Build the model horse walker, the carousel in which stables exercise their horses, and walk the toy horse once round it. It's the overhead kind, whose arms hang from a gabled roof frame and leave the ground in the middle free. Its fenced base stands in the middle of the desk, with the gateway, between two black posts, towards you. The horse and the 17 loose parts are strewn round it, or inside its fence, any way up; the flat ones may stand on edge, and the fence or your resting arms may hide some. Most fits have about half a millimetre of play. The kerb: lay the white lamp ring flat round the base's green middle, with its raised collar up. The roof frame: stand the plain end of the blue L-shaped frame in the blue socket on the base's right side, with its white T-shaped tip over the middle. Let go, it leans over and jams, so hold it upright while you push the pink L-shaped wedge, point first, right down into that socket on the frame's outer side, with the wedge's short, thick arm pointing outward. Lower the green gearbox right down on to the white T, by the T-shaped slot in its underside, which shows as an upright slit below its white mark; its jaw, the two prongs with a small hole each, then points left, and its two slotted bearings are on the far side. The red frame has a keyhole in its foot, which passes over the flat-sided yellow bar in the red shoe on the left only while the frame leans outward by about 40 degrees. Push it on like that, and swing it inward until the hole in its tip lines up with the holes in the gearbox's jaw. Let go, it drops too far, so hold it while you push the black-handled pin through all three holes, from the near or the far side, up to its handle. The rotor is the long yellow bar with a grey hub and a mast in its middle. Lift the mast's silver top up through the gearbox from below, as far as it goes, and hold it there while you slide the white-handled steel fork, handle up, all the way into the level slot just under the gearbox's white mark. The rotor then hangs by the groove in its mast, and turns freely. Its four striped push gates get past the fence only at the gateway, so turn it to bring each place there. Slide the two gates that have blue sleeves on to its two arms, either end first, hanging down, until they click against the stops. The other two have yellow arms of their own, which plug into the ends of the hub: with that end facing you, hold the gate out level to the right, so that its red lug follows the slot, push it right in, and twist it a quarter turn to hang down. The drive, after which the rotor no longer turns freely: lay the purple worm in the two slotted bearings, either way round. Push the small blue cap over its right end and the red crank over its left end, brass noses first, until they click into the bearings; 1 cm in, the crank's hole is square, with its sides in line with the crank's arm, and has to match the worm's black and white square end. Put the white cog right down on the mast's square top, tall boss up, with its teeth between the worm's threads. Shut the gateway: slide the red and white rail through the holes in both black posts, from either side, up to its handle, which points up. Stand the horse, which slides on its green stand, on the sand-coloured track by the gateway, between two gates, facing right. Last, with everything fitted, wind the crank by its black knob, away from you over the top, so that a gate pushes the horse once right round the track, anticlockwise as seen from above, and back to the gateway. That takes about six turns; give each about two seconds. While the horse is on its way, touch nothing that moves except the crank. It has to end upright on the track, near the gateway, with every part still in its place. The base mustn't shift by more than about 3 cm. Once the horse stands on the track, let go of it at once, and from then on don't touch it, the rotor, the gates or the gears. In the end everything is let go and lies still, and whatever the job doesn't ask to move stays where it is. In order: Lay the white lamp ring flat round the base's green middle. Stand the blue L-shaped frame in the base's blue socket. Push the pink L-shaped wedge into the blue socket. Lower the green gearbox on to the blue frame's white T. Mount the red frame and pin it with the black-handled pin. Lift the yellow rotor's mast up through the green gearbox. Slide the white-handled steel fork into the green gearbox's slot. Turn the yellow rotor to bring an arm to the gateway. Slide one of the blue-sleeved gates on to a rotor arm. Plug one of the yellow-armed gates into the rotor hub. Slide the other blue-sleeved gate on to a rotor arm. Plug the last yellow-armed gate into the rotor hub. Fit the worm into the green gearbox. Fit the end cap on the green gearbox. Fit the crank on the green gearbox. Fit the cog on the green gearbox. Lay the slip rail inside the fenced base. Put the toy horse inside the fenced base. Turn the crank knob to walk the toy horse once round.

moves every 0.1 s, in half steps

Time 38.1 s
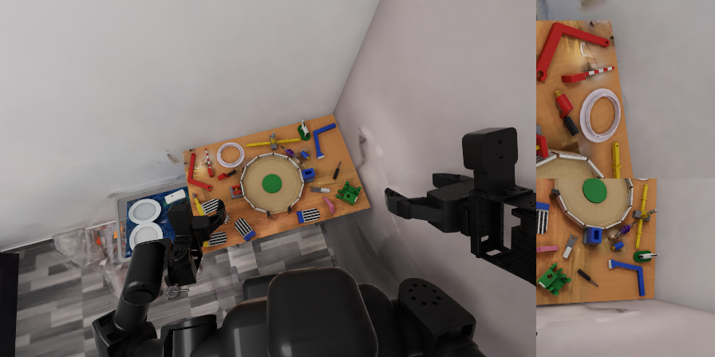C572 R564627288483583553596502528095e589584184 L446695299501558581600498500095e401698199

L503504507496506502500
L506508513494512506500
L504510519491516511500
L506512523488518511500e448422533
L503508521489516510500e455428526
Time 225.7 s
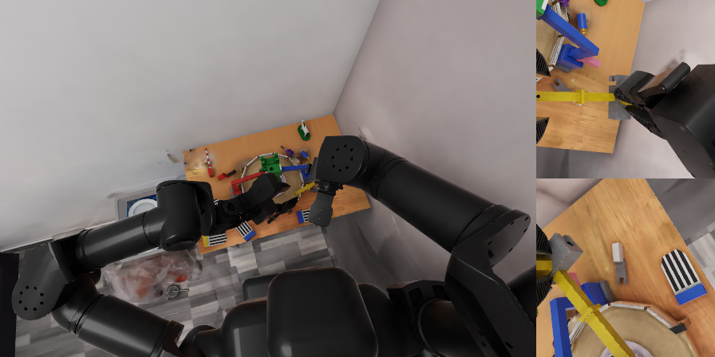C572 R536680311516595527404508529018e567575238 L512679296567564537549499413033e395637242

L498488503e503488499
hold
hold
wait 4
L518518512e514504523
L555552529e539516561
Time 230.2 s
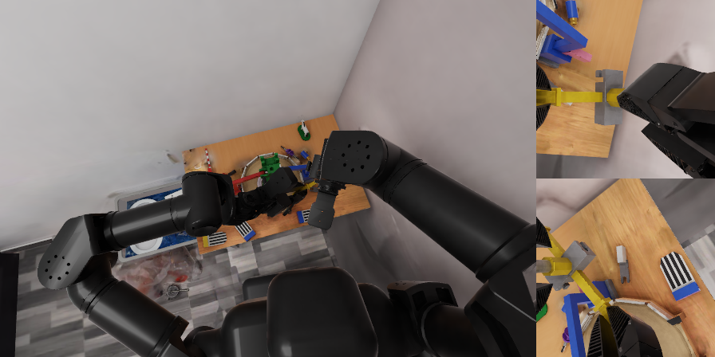C572 R535669308516595527405508529029e570573233 L521687300567565535548498412010e401638251

L476478442498498511491e486454470
L459472412496498517491e481432452
L461478427501496517491e485444457
L480490468503498509491e492474478
L494498494
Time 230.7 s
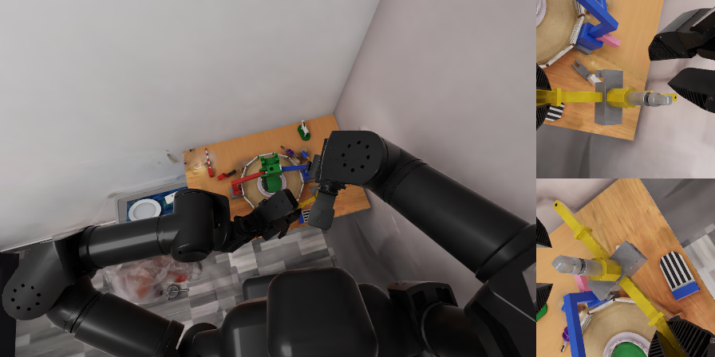C572 R535669308516595527404508529029e570573233 L515682286560572535550501413010e399628244

L496502502
hold
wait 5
L466522512496490507491e493506493
L393570529488472526491e479524477
L337602531483460537491e470536466
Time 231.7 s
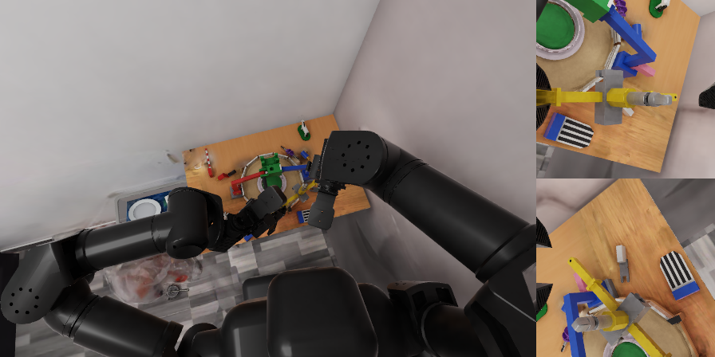C572 R535669308516595527404508529029e570573233 L505689289550578538557503418010e397630242

L364582515486470529491e475532469
L440538501491488513491e490514486
L490508501
hold
hold
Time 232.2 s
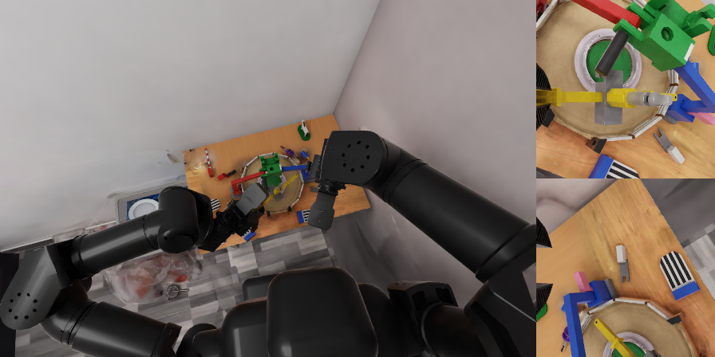C572 R535669308516595527404508529029e570573233 L488699290534586538567506426010e393634239

hold
R497504501500502504500e503500502
R493516500496514514500e505502508
R490532501492530523500e504502517
R491546503489544528500e501504524
R497554508488554530500e502506530
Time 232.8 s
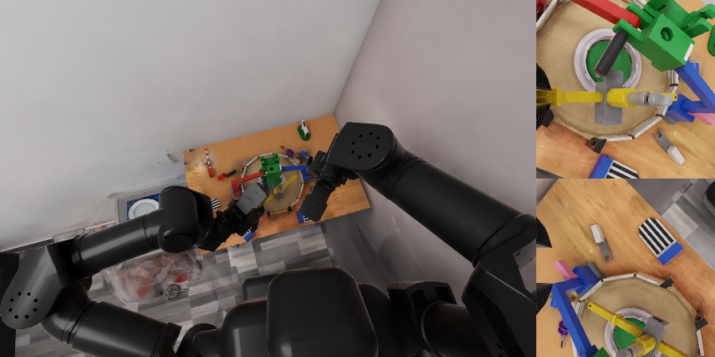C572 R531675308505598521412494547029e570574235 L488699291534586538567506426010e394634239

R510560514488562530500e503508533
R527564513488568526500e503508533
R543564511488570518500e503508533
R552562505487566513500e504508531
R553556499487556509500e503508528
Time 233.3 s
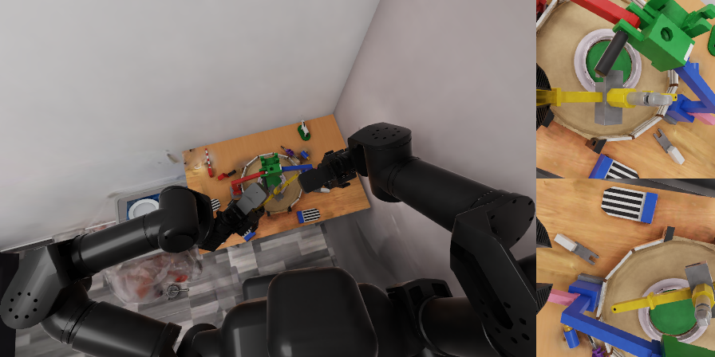C572 R539691312493599512463486592029e571576243 L488699291534586538567506426010e394634239

R547544494491542503500e503506521
R530528493494526501500e502504511
R512512496497510501500e501502506
R504504498
hold
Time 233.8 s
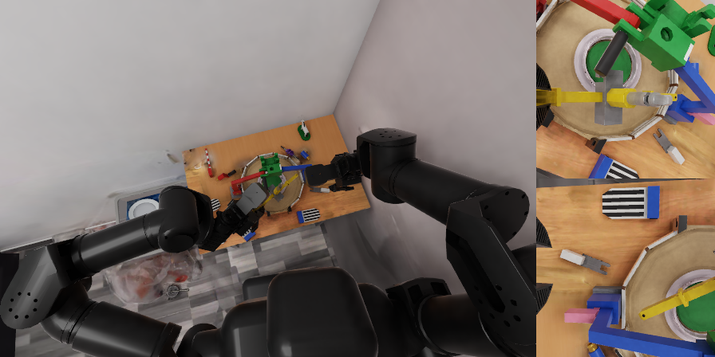C572 R544695311493599510478488597029e571577246 L488699291534586538567506426010e394634239

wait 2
R502512504498506499500e499504513
R505542515496522500500e490516541
R507574519492538497500e481532571
R516594505487544491500e475542584
R515590491485540490500e474544576
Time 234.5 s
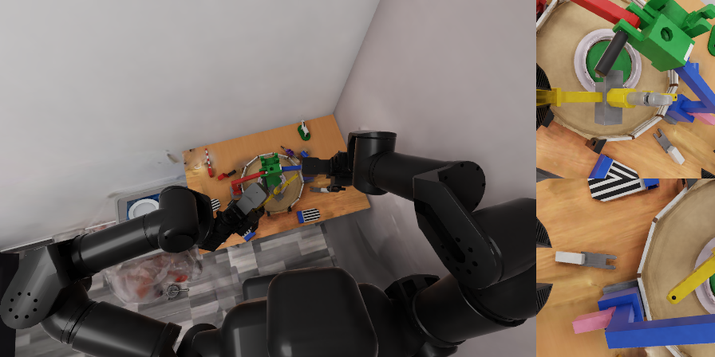C572 R547708314498600506503494600029e568582257 L488699291534586538567506426010e394634239

R510562488488526492500e484534551
R503526492495508497500e493514522
R497506501
hold
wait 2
R498528503e494516520
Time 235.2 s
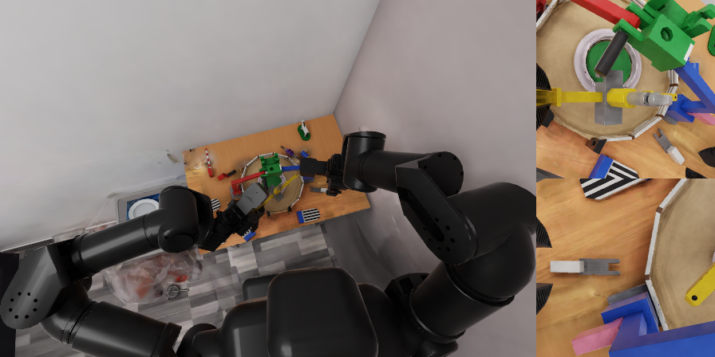C572 R548716312502600501514499599029e566586264 L488699291534586538567506426010e394634239

R498580506e488546556
R503596499e488554563
R504554493e493532533
R501512498
hold
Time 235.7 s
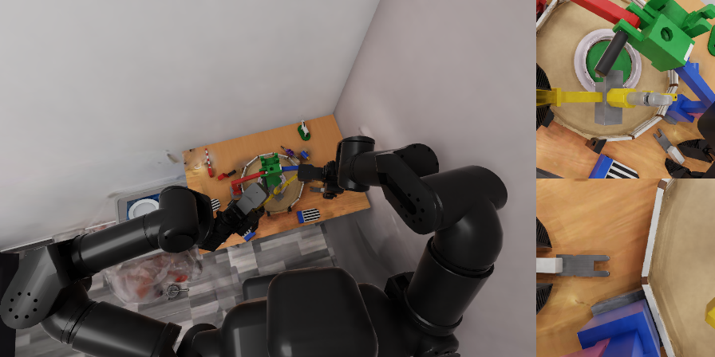C572 R548730313502600501514498599029e564594273 L488699291534586538567506426010e394634239

hold
hold
R500500500500502500471
R500500500500502500471
R500500500501500498480
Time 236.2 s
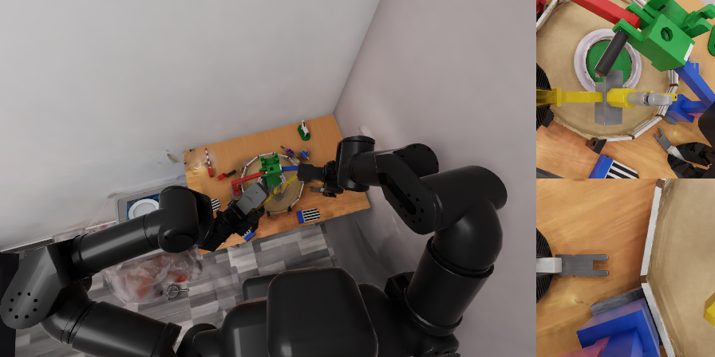C572 R548730313502600501515498599012e564594273 L488699291534586538567506426010e394634239

R500500500501500498489
R500500500500500500489
R501500498500500500489
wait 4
R499490502503498502490e504492493
R493466507509496508490e508474472
R482434512515492517490e514452445
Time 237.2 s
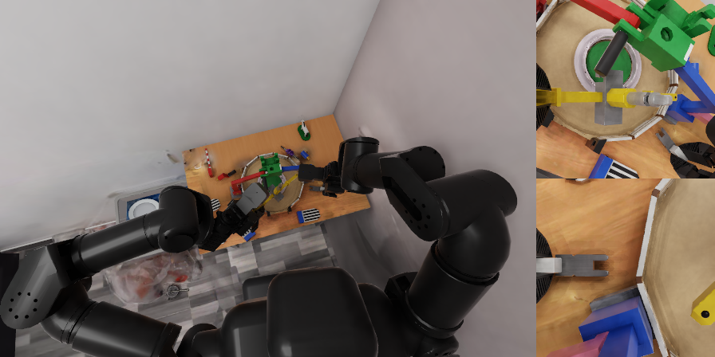C572 R546725313497600506512495599012e565590268 L488699291534586538567506426010e394634239

R475408510519488522490e520438420
R471394498523486524490e524436404
R467392486523486527490e525442395
R467402477521488526490e525454399
R473420475518490521490e521468416
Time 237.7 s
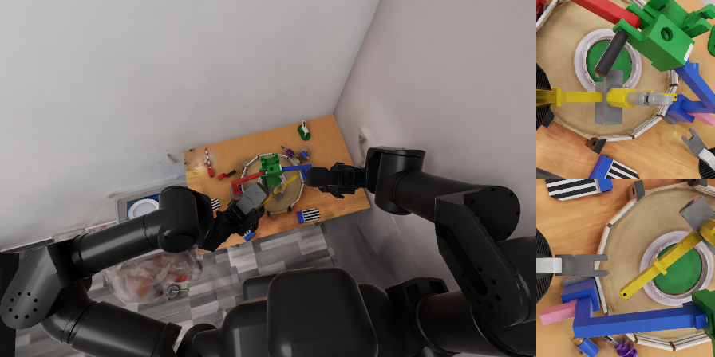C572 R538702311475595521503479598012e570577247 L488699291534586538567506426010e394634239

R483450482510494514490e513482447
R494480494504498505490e504494479
R498496499
hold
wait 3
L501504503501498498491e496506495
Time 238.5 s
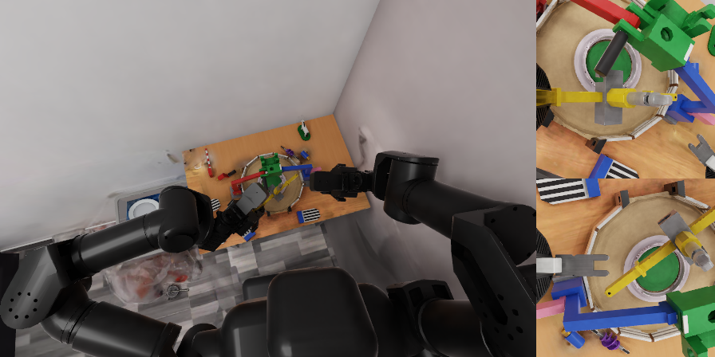C572 R536696309469592524502475597012e571575240 L488699291534586539567506426010e393634238

L499516513503498492491e492516490
L496532524503496488491e484530480
L493546526504496483491e480540475
L495554523505498482491e478546467
L493556515504500483491e481546464
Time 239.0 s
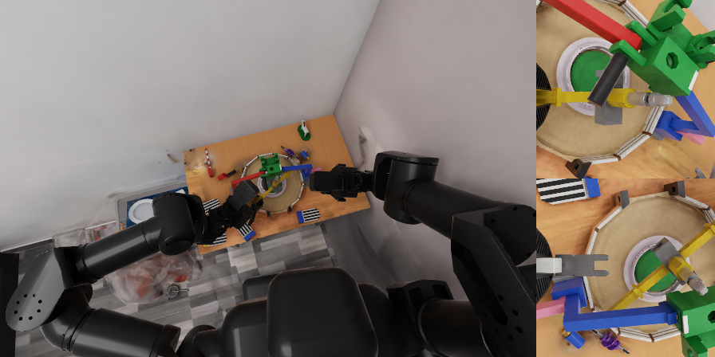C572 R536696309469592524502475597012e571575240 L487708298544578544569502428010e390642233

L495554504504504483491e482542462
L494548498504504486491e483536460
L495538490502504489491e487528468
L498524489502504494491e492516478
L500510493e497508491
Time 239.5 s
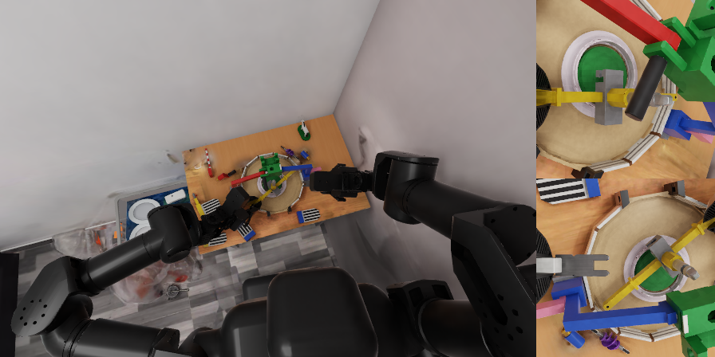C572 R536696309469592524502475597012e571575240 L486717299552572545566499425010e387649226

L502502497
hold
hold
hold
L499502502
L498502503
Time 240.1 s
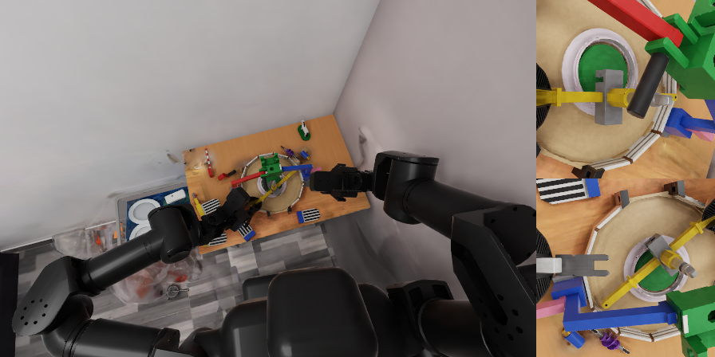C572 R536696309469592524502475597012e571575240 L486717298552572545566499425010e387649226

L498502506
L498504506
L500504507
L501504506
L501504506501500498491
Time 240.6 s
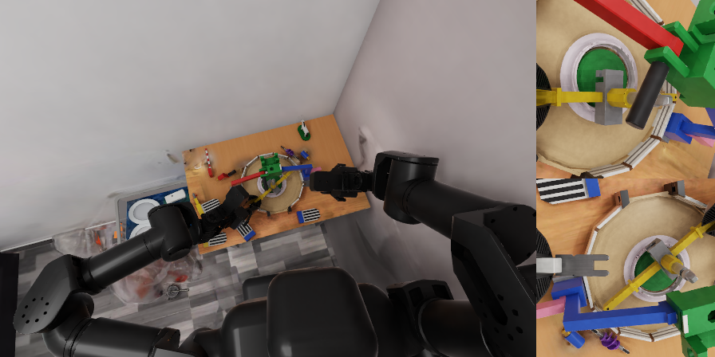C572 R536696309469592524502475597012e571575240 L485718300552572546566499425010e387649227

L501504506
L498504506
L498504506
L501504506
L501504506501498498491
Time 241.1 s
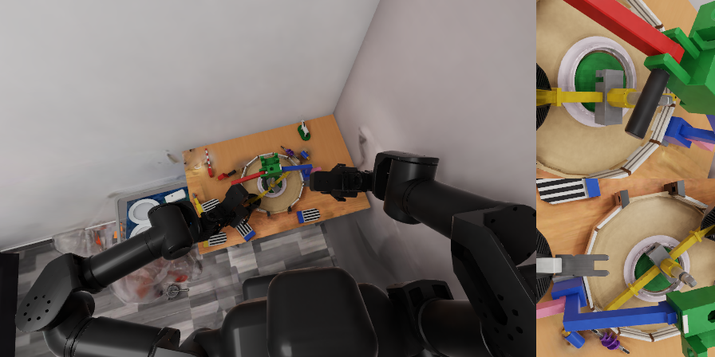C572 R536696309469592524502475597012e571575240 L485719301553572546566499425010e387650227

L500504507
L498504503
L498502506
L500502507
L500500507
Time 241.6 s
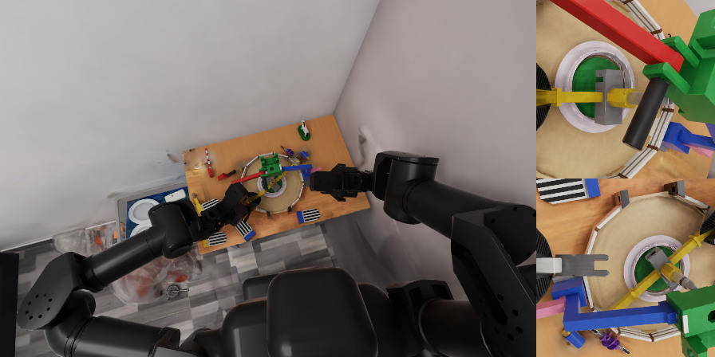C572 R536696309469592524502475597012e571575240 L485719303553571547567499426010e387650228

L498500506
L500500507
L499500509
L500498507
L499498509
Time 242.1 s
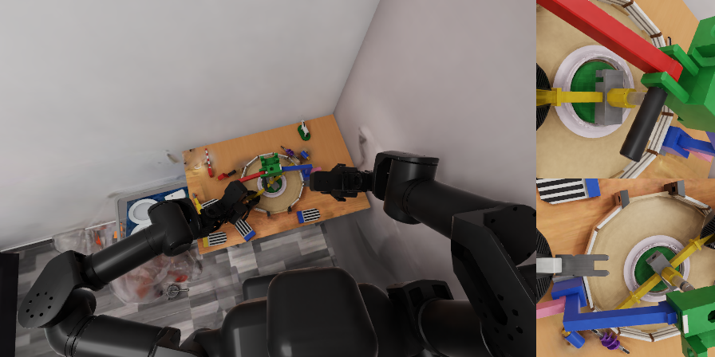C572 R536696309469592524502475597012e571575240 L484719305553571547567499426010e387650228

L500498507
L499498509
L500498507
L501498506
hold
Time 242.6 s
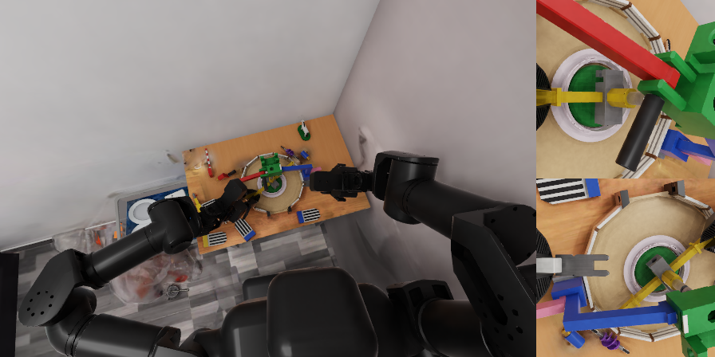C572 R536696309469592524502475597012e571575240 L484719306553571547567499426010e388650229

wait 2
L502494501
L502492501
L502492501
L502494501
L502494501
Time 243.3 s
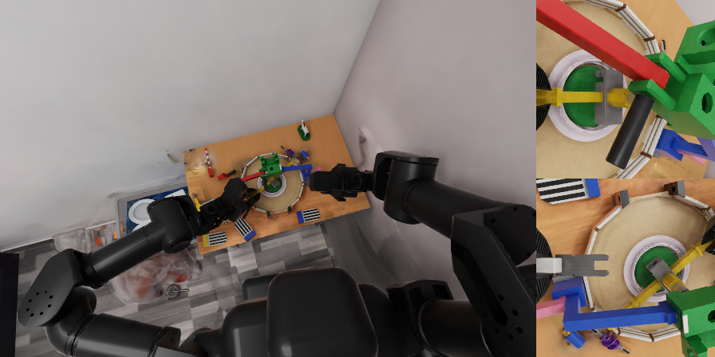C572 R536696309469592524502475597012e571575240 L485718306553571547567499426010e388649229

L500494500
L500494500
L500494500
L500492500
L500492500
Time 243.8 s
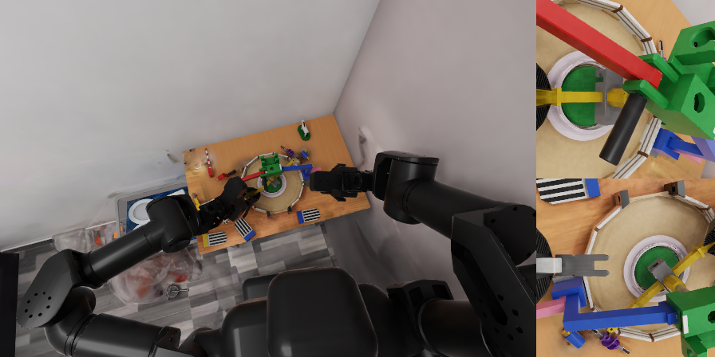C572 R536696309469592524502475597012e571575240 L485716306553571547567499426010e388649229

L500494500
L501494498
L501492498
L500492500
L500492500
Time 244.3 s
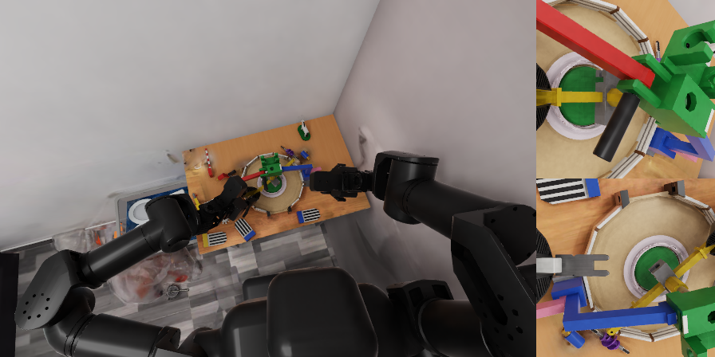C572 R536696309469592524502475597012e571575240 L485715306553571547567499426010e388648229

L498492499
L498494499
L500494500
L501494498
L501492498
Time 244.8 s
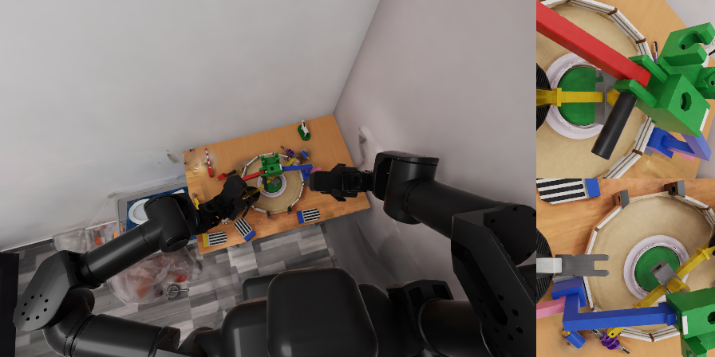C572 R536696309469592524502475597012e571575240 L485713306553571547567499426010e388648229

L500492500
L500492500
L499494497
L499494497
L500492500
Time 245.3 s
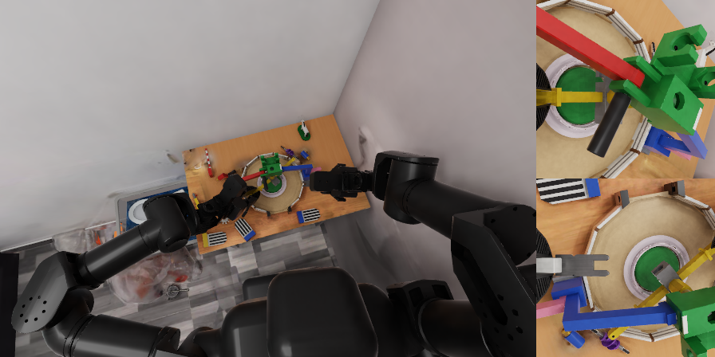C572 R536696309469592524502475597012e571575240 L485712306553571547567499426010e388647229

L500492500
L500492500
L500492500
L500494500
L500494500
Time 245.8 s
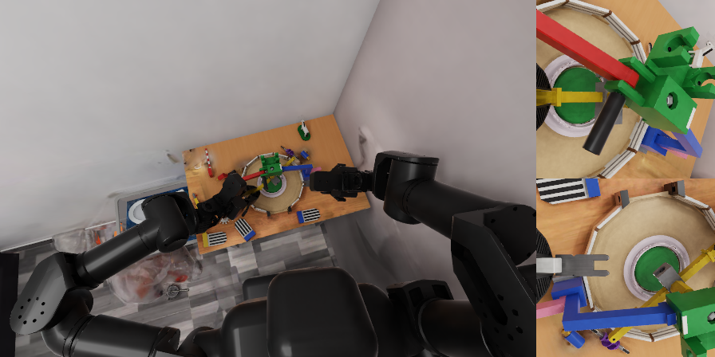C572 R536696309469592524502475597012e571575240 L485711306553571547567499426010e388646229

L500492500
L500490500
L500490500
L500492500
L500494500
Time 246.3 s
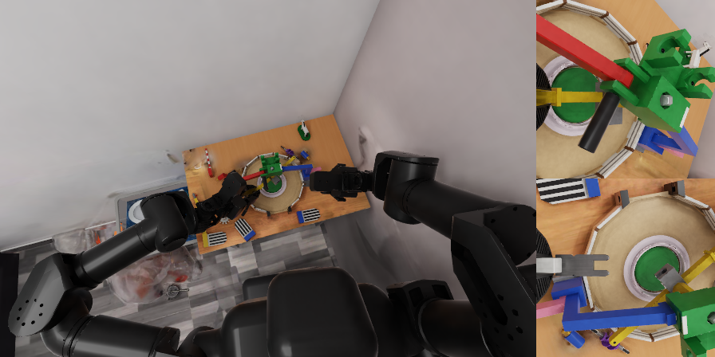C572 R536696309469592524502475597012e571575240 L485709306553571547567499426010e388646229

L498494499
L498492499
L500492500
L500492500
L500492500
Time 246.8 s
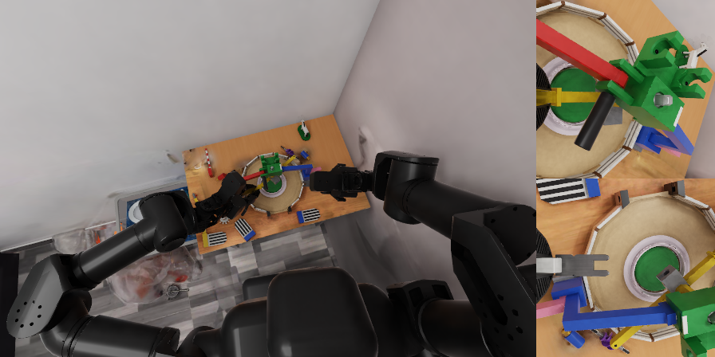C572 R536696309469592524502475597012e571575241 L485707306553571547567499426010e388645229

L500494500
hold
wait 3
R501502503498498496490e501502506
R499506513493490488490e496506521
R490508527488482478490e487514542
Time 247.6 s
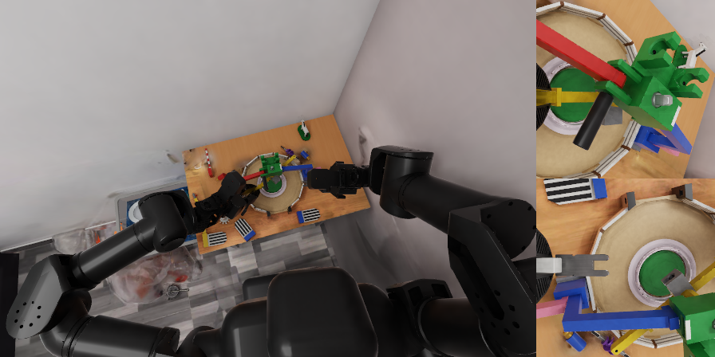C572 R536696310473594521498477597012e571576242 L485707306553571547567499426010e388645229

R481502540486478470490e481520555
R467490550485478469490e478526564
R453478555484484473490e478532567
R443470551487492480490e478534564
R441466540490498486490e481532555
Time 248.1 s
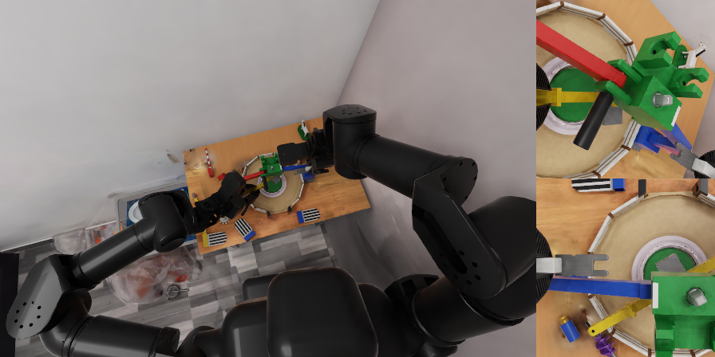C572 R528692322498600503480497598012e566583257 L485707306553571547567499426010e388645229

R447470527491500492490e485528542
R462480514494502498490e492518528
R484494506e497508512
hold
hold
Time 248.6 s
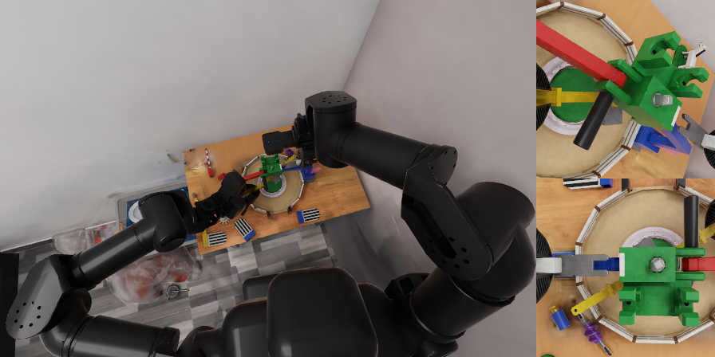C572 R522688325501600500481500598012e564586263 L485707306553571547567499426010e388645229

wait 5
R497502501499498497490e496502502
R491504499e494506506
R486504496502498497490e494504506
R492502497e498502503
R496500500
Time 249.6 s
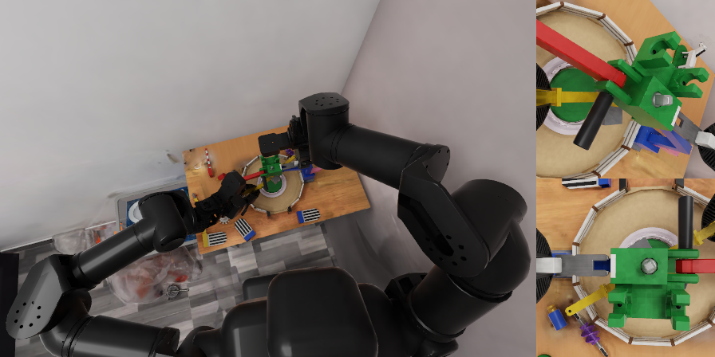C572 R521689325503600500480500598012e563587264 L485707306553571547567499426010e388645229

hold
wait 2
R496500500e499502502
R488500497e497504505
R486500496e497504505
R492500497e498504503
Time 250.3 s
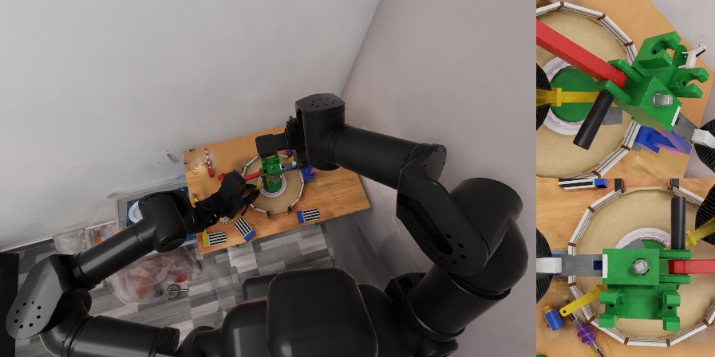C572 R519689324503600500480500598012e563587264 L485707306553571547567499426010e388645229

hold
hold
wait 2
R487500499e494504506
R464500493e490512515
R458500492e491514518
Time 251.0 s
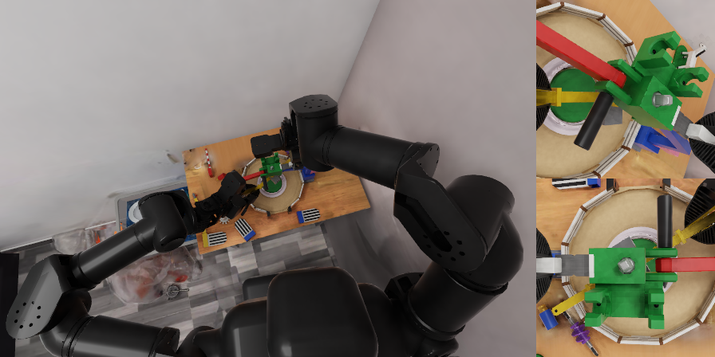C572 R515689323503600500481500598012e562588266 L485707306553571547567499426010e388645229

R473500494e493508510
R492500497
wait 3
R494500498e496502500
R488500497e495504504
R485500497e497504505
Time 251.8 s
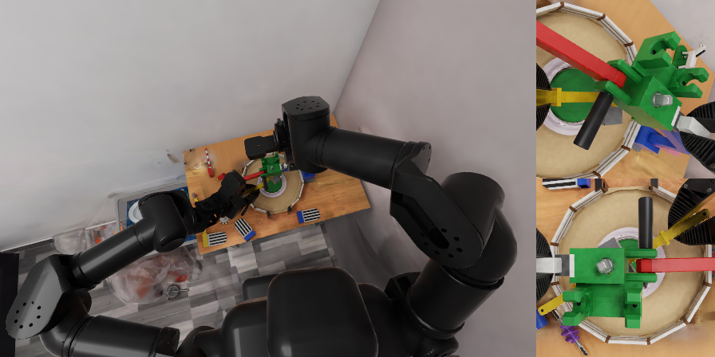C572 R512689323503600500480500598012e561589267 L485707306553571547567499426010e388645229

R489500498e498504503
R496500500
hold
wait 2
R496500500e500500500
R491500499501500503490e498500499
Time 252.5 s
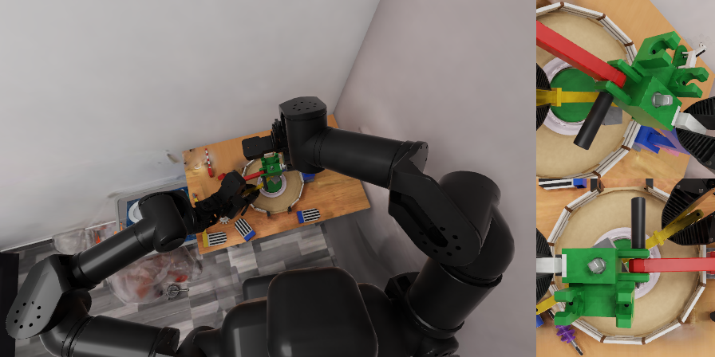C572 R510689323502600500480500598012e561590267 L485707306553571547567499426010e388645229

R489500498e498500499
R494498498e498500499
R496498500
R496500500
R496500500
R496498500
R496498500
R496500500
R496500500
R496498500
R496498500
R496500500
R496500500
R496498500
R496498500
R496500500
R496500500
R496498500
R496498500
R496500500
R496500500
R496498500
R496498500
R496500500
R496500500
R496498500
R496498500
R496500500499498502520 L500500500500500500520
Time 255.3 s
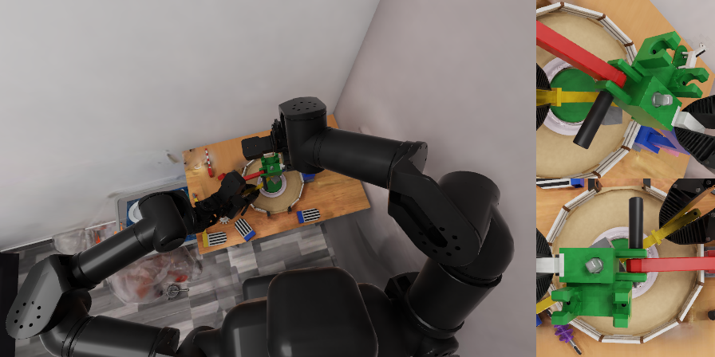C572 R510689322502600500480500598013e561590268 L485707307553571547567499426011e388645229

R496500500499498502520 L500500500500500500520
R498498499499500502517 L498500499500500500517
R501500498500500500507e514508511 L498502499500500500507
Re514508511
R498502496
